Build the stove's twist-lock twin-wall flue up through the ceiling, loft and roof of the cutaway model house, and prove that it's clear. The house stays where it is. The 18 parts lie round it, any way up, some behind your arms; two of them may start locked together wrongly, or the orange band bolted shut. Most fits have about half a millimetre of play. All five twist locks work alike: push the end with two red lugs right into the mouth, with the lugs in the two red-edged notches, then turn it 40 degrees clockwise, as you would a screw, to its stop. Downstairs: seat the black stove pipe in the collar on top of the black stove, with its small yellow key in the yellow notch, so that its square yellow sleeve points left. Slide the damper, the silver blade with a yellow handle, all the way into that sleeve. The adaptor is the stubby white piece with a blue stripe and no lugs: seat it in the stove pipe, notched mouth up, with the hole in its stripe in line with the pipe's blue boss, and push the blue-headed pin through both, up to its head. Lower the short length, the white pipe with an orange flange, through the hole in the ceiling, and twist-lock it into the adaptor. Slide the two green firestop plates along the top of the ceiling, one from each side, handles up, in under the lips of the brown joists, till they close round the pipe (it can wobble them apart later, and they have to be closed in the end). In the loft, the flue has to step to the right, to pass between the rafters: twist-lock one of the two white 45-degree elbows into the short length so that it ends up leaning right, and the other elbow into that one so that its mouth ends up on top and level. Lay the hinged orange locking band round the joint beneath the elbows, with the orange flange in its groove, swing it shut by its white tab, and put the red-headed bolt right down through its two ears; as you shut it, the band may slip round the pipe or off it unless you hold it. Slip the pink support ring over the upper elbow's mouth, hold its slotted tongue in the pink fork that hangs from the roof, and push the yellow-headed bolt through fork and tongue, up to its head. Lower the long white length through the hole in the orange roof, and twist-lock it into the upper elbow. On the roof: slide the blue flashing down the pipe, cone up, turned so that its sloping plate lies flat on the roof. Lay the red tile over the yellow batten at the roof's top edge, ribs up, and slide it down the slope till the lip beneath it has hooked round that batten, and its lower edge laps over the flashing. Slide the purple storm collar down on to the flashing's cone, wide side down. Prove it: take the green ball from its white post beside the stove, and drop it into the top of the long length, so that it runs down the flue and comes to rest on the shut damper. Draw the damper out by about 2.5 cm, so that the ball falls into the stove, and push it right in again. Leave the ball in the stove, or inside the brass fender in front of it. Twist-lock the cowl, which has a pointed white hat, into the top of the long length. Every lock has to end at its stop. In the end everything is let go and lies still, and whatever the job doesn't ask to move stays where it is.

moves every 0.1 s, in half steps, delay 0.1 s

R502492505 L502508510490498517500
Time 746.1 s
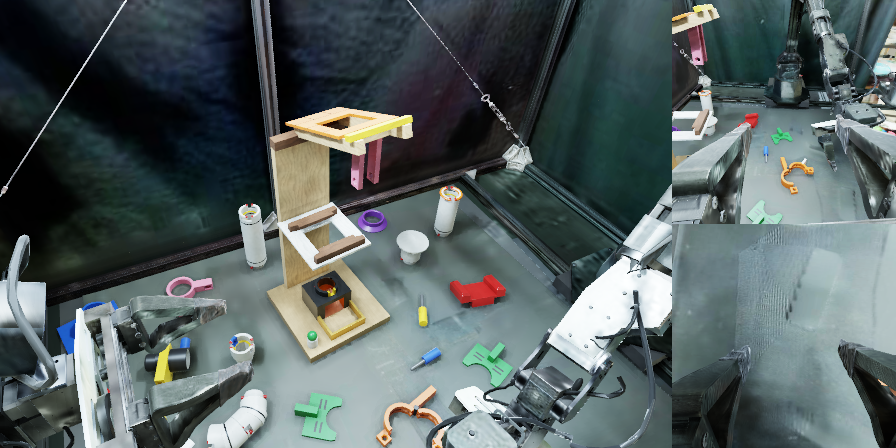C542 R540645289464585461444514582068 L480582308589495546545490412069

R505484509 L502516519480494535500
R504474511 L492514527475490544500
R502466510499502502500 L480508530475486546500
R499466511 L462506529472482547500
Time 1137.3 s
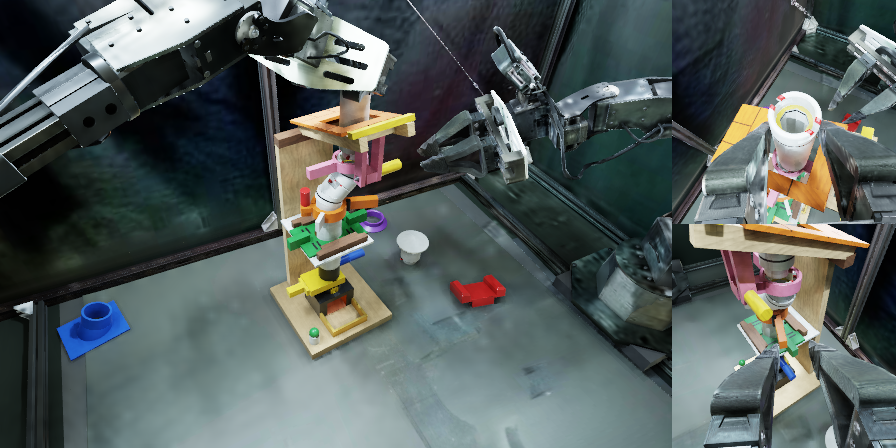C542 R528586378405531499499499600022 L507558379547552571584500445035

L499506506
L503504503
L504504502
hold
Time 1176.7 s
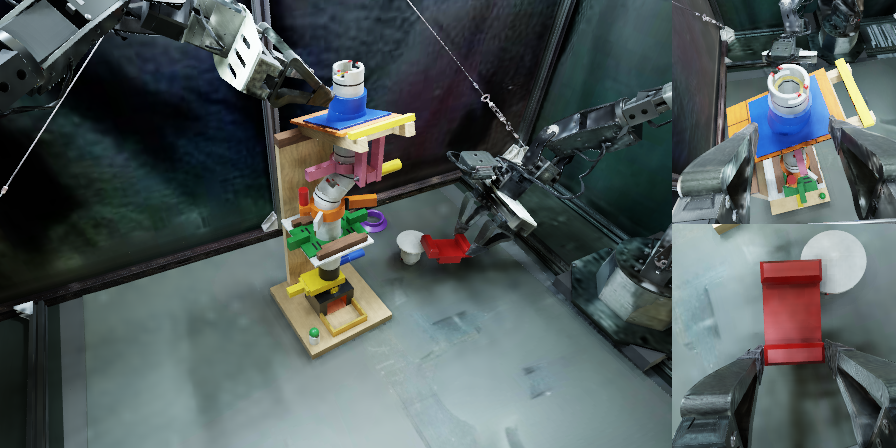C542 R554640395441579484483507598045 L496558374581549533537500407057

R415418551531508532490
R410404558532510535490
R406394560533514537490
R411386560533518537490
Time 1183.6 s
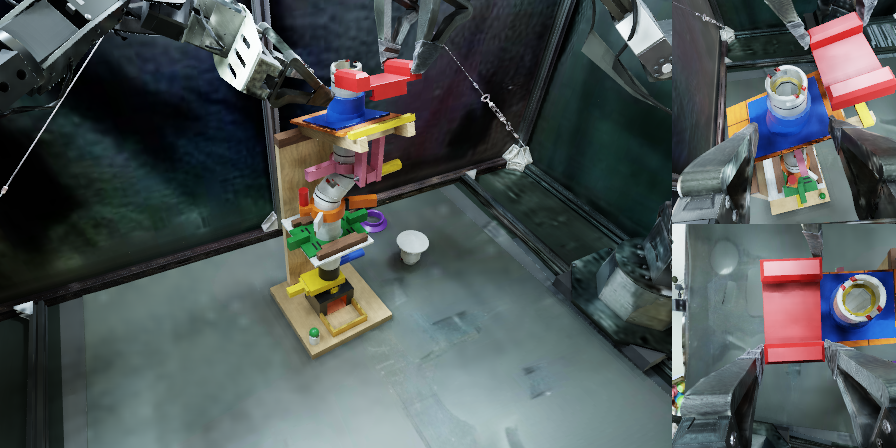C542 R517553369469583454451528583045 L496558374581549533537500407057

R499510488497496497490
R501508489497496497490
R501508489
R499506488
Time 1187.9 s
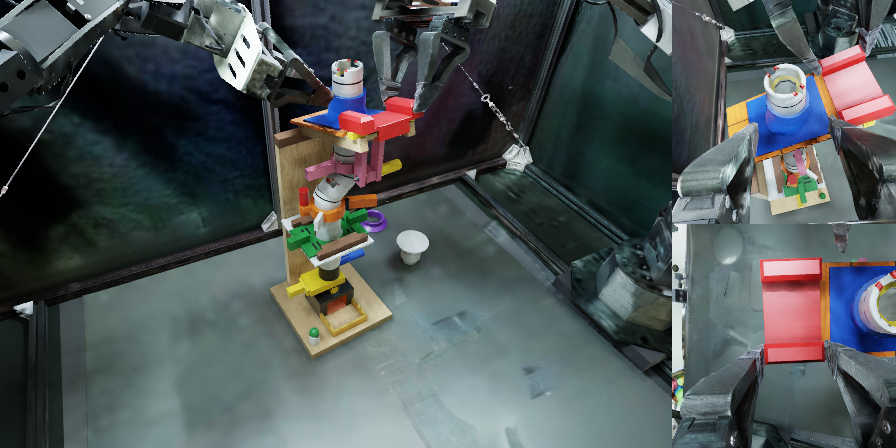C542 R519562366473583452449530581045 L496558374581549533537500407057

hold
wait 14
R500500500498500499490
R498498504
R497500507
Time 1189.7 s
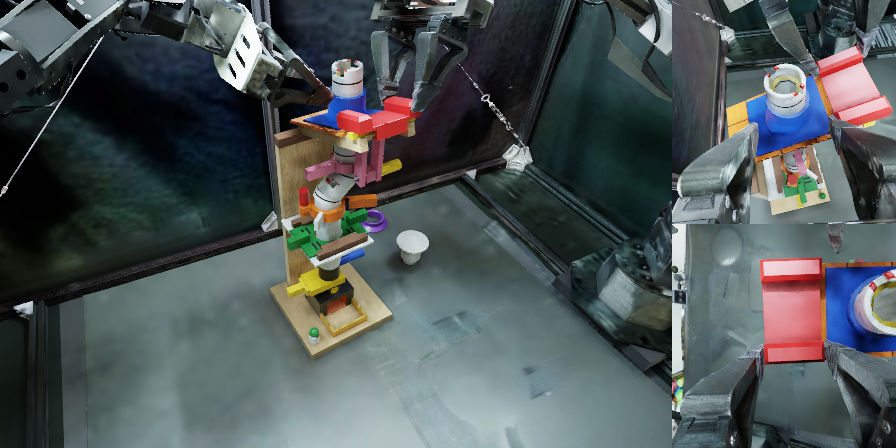C542 R518562367473583452450530581045 L496558374581549533537500407057

R497502505
R498504504
R498504504
R497504507
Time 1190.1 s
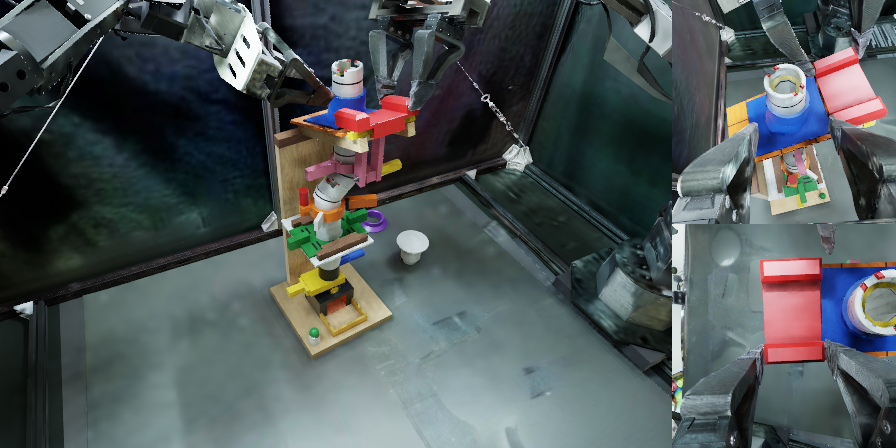C542 R517562368473583452450530581045 L496558374581549533537500407057

R496506509
R497502507
R499502506
hold
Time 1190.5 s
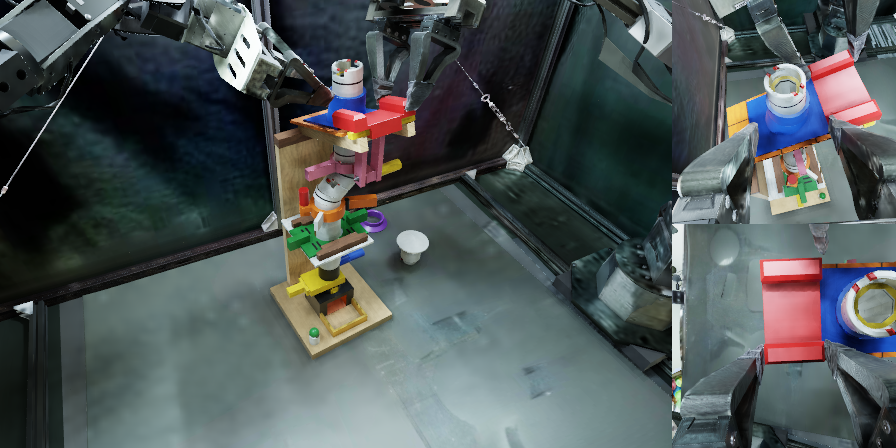C542 R517563369473583452450531581045 L496558375581549533537500407057

hold
hold
R501500503498500499514
R501500503498500499512
R500498500500500500510
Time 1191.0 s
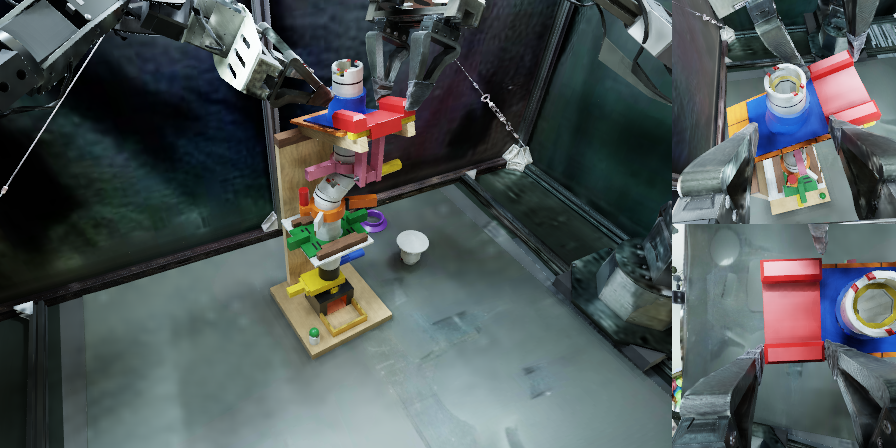C542 R517563369473583451450531581055 L496558375581549533537500407057

hold
hold
R502502496
R502502496
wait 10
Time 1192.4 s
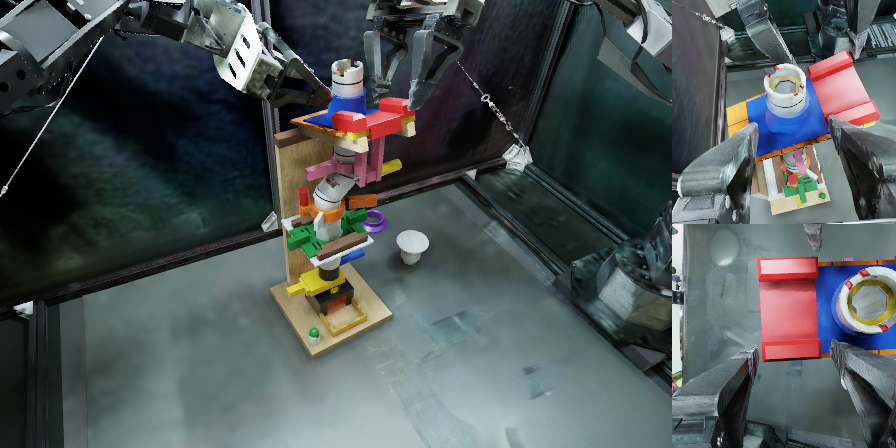C542 R517563370473583452450531581055 L496558374581549533537500407057

hold
R505480509500500500512
R511462518502498501512
R509448528497504505507
R504444539493510510500
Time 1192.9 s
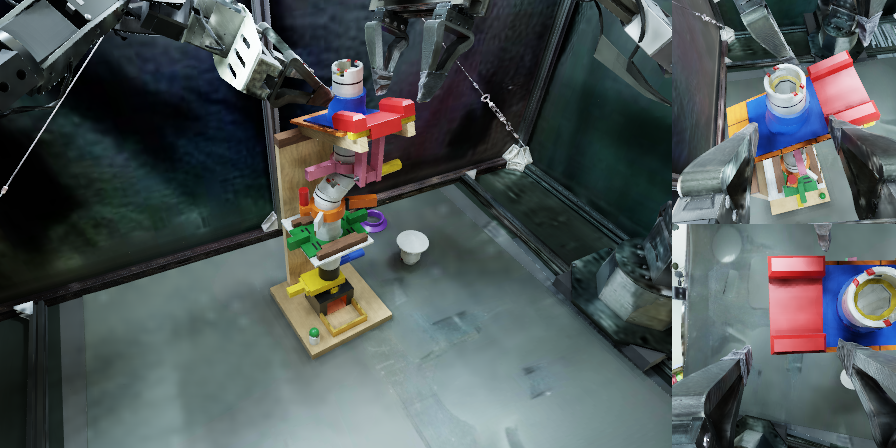C542 R519558370473583451448530580067 L496558374581549533537500407057

R488458541482524520500
R474476538473534530500
R474486538470544537500
R480494544472548538500
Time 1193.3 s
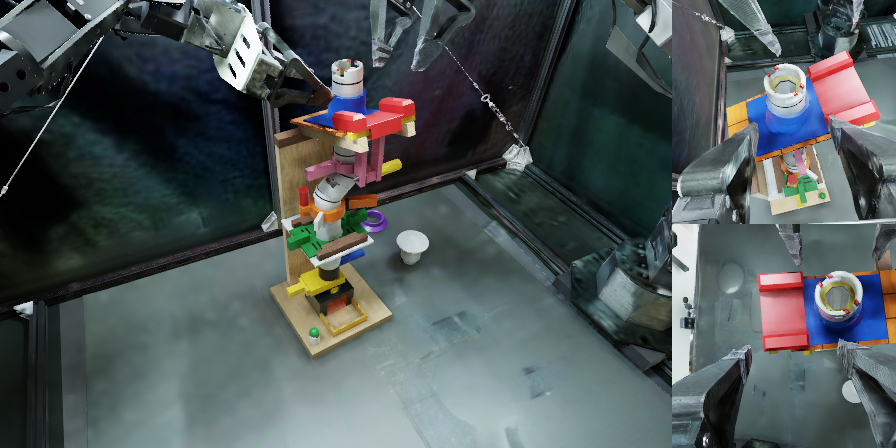C542 R516553375453571447457534584067 L496558374581549533537500407057

R489506552478552534500
R497514560479554532500
R507530571481556527500
R512540578482558525500
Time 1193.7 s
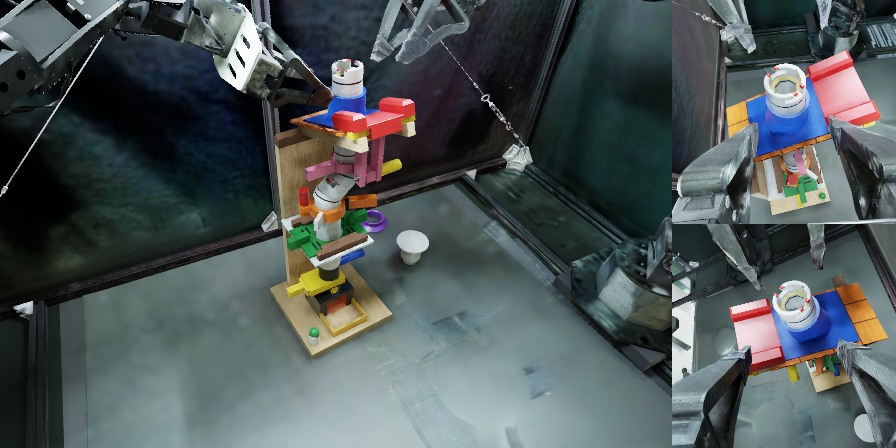C542 R515555384426553458477538589067 L496558374581549533537500407057

R511552582486558522500
R506560582487556518500
R499572579490552513500
R495578577491550509500
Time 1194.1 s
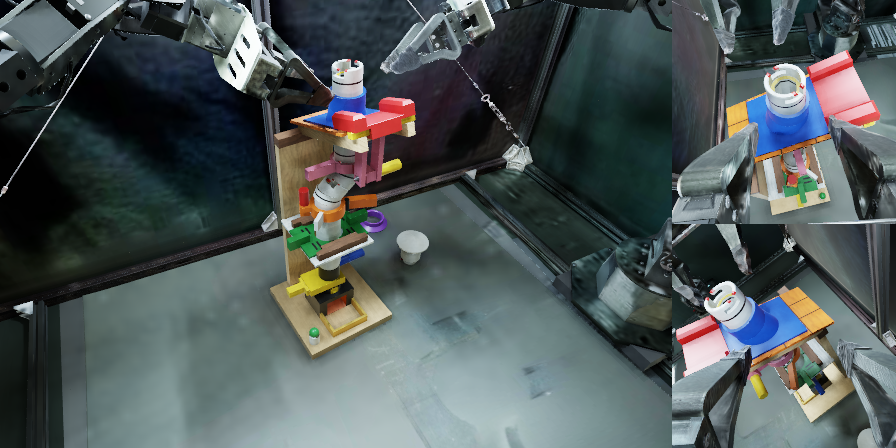C542 R516565395410540482501543590067 L496558374581549533537500407057

R490582575493546506500
R486586568493540501500
R480590557495536496500
R476598548494532493500
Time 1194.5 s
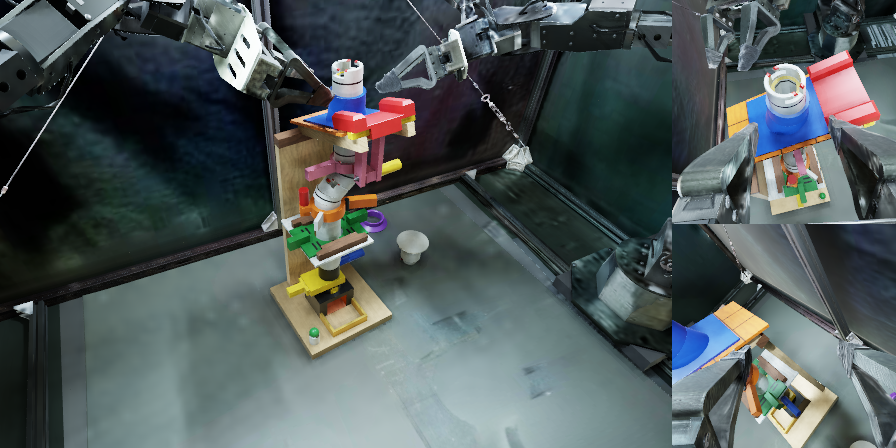C542 R515578408407537505523546586067 L496558374581549533537500407057

R471602539498528490500
R471604535498526486500
R477606531499526484500
R481610527500524480500
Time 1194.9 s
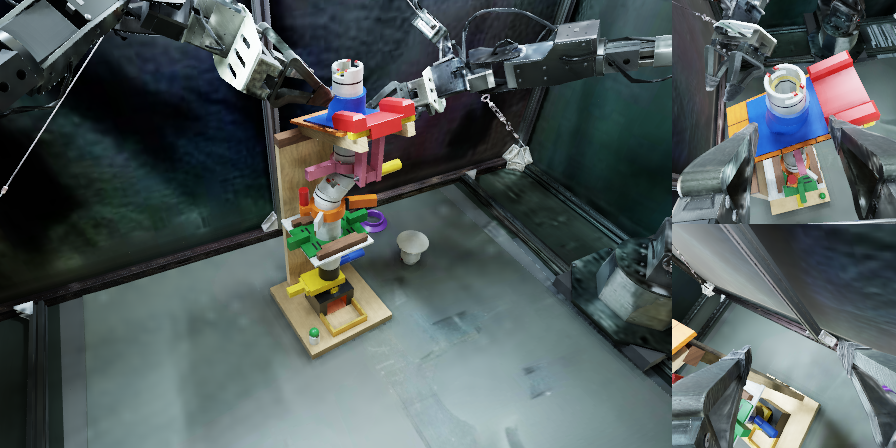C542 R510594413412543519539545581067 L496558374581549533537500407057

R491614524504524478500
R496618522505524476500
R511628520507524470500
R522638519509526467500
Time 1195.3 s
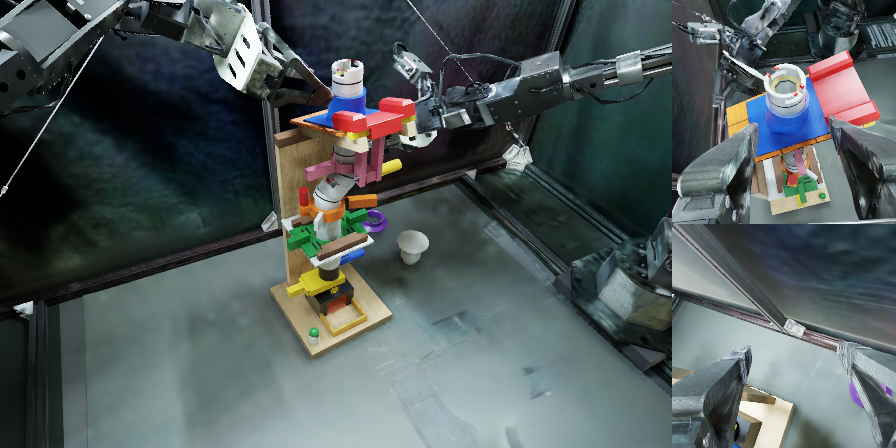C542 R509613417422553533556536575067 L496558374581549533537500407057

R537638515511526461500
R547636513511526457500
R554620507510524458500
R555604505510520463500
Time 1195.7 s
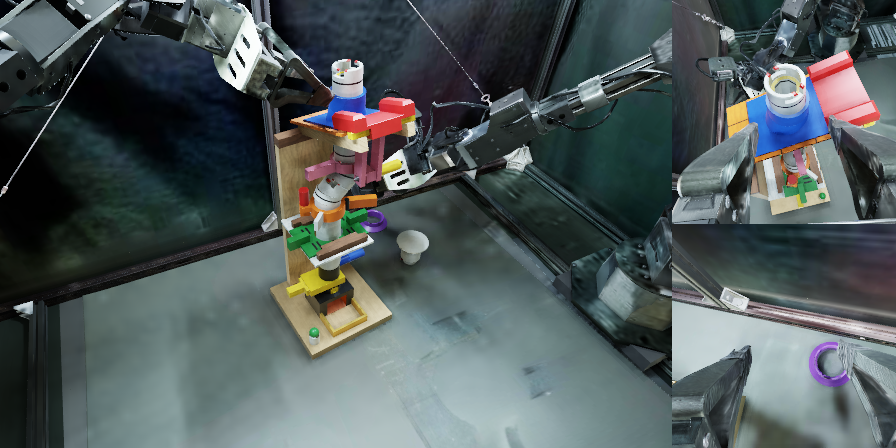C542 R516635420442566548573515567067 L496558374581549533537500407057

R549582503510514469500
R544568500510510474500
R526542501506506483500
R513524500502502490500
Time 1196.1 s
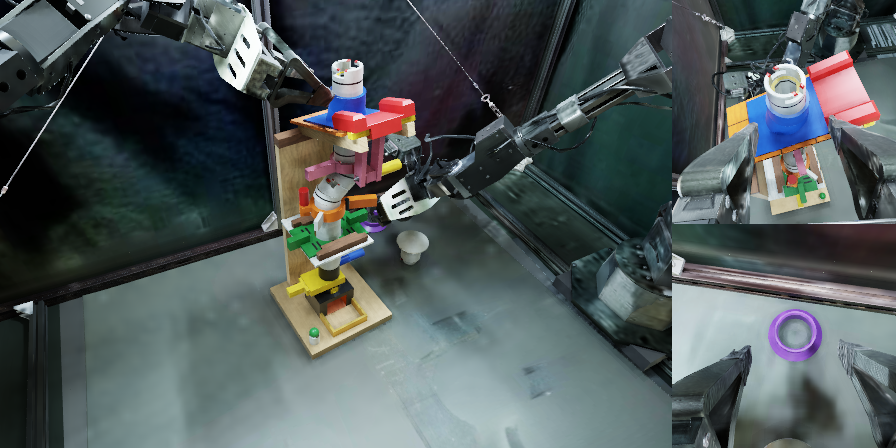C542 R523645420456571556579501561067 L496558374581549533537500407057

R504514500
R502510501
R500510500
R502508501
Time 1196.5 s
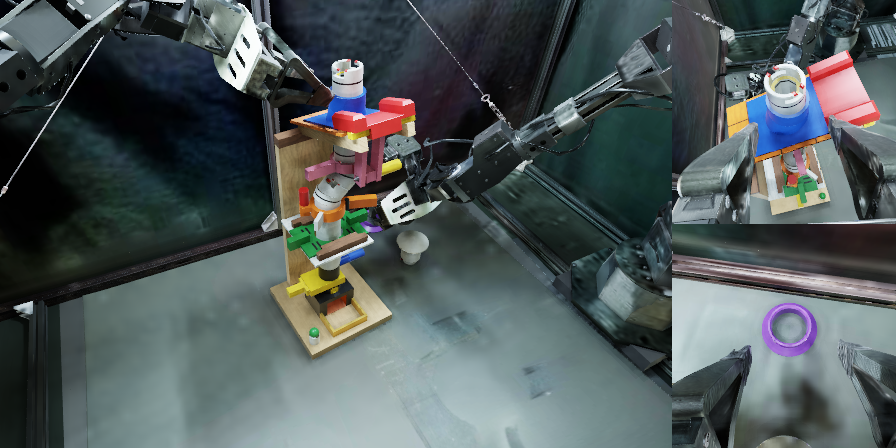C542 R524646420457571556579500561067 L496558374581549533537500407057

R500504500
hold
hold
hold
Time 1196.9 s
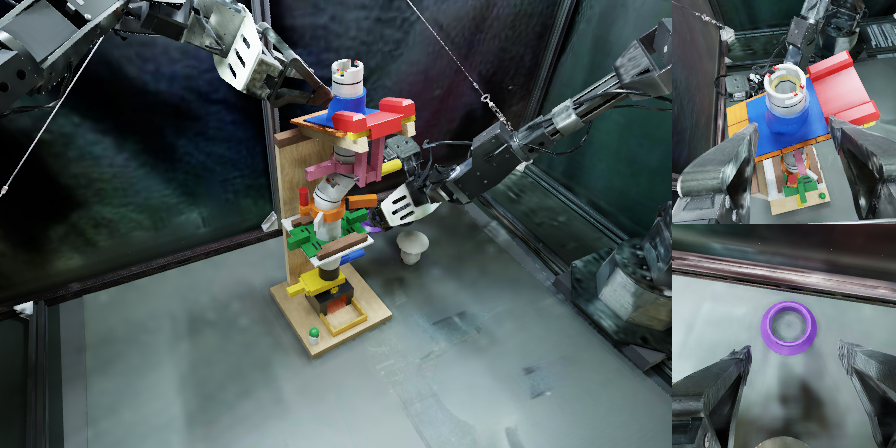C542 R524647420457571556579499561067 L496558374581549533537500407057

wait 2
R492512514502502501500
R484522521502504501500
R479522526
R477514527500506504500
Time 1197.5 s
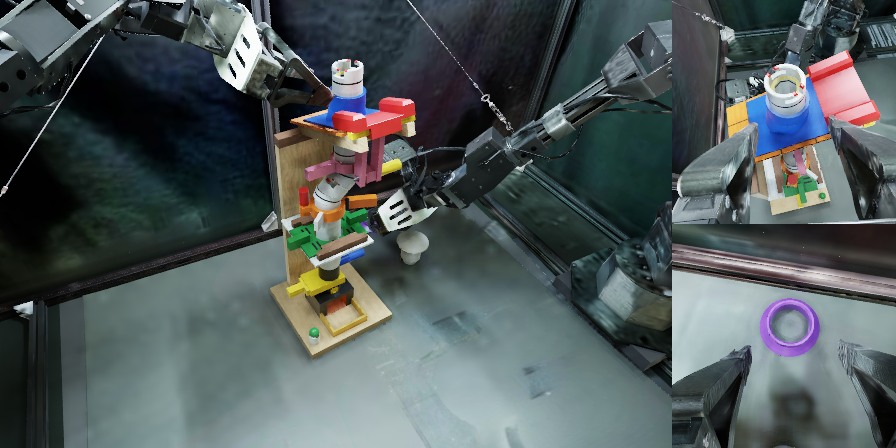C542 R522651421458572556579498562067 L496558374581549533537500407057

R482510525500506504500
R483506523500504504500
R485504519
R486504520500504504500
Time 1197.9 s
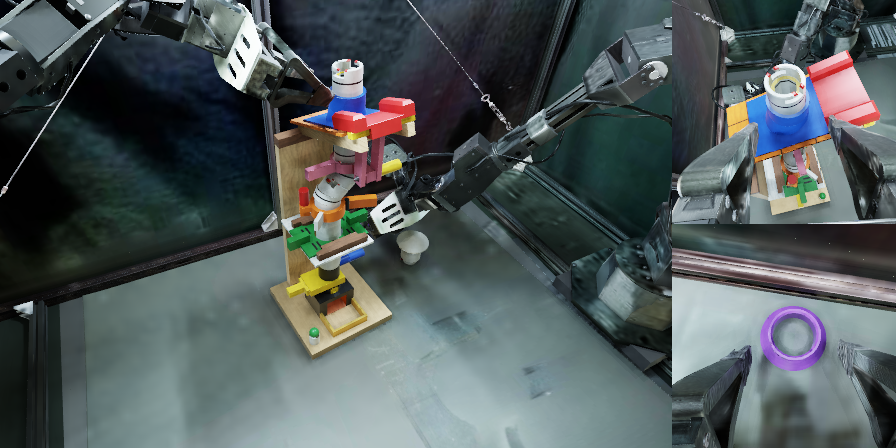C542 R520654423459572556579497561067 L496558374581549533537500407057

R486502522500504504500
R488502521500504504500
R488502521500504504500
R491498516500504504500
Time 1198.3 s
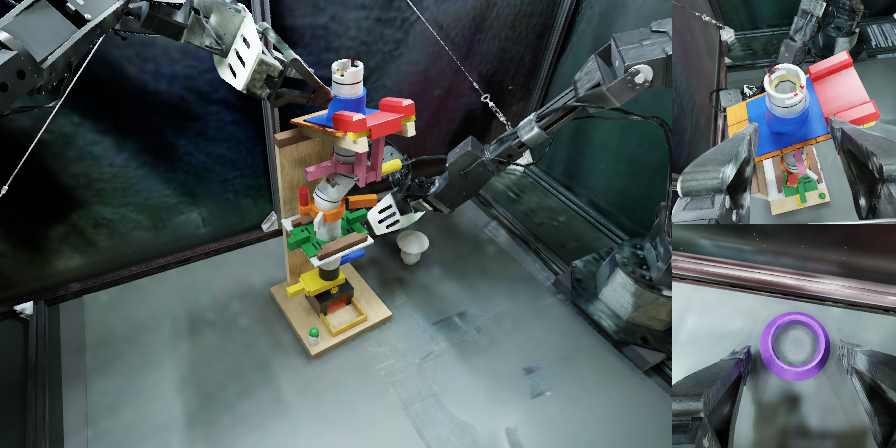C542 R519656425459571557579497561067 L496558374581549533537500407057

R492494512
R495492511
R495492511
R493490510
R495490511500504504500
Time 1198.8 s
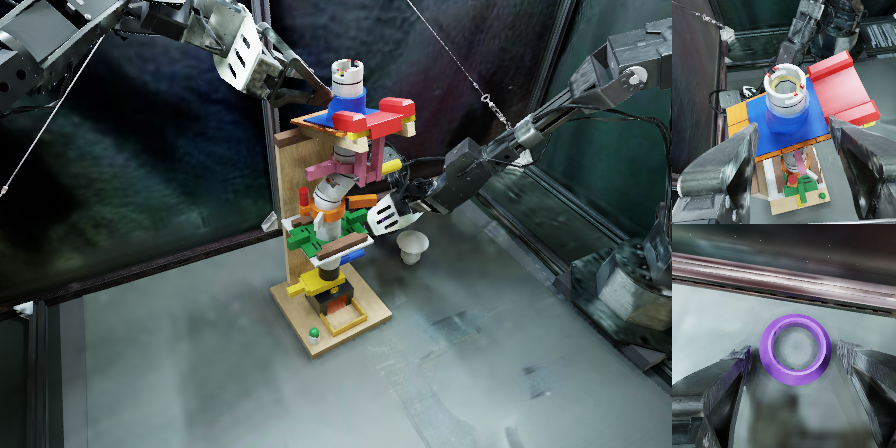C542 R519656425459571557580498561067 L496558374581549533537500407057

R497492512
R497496505
R498496504
hold
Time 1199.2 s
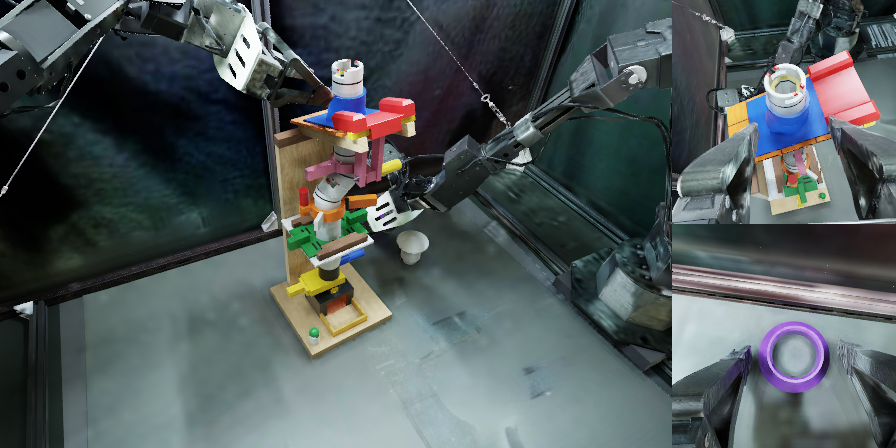C542 R518656426459571558580499559067 L496558374581549533537500407057

hold
hold
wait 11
R500500500500500500460
R500500500500500500460
